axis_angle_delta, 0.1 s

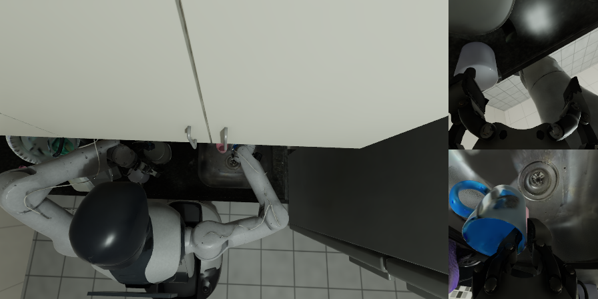R 409 -360 158, 14 9 -99, -93 35 -10, 7. L 279 76 318, -19 -27 -94, -36 -88 32, 119. Camera 158 -301 1424, 22 1 -98, 4 -100 0

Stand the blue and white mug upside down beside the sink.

right position: -1.5 0.1 3.4; rotation: 0.37 -0.79 0.49 6.0; gripper: 0.0
left position: 0.1 -1.9 0.6; rotation: -0.87 0.40 -0.29 3.3; gripper: 11.9
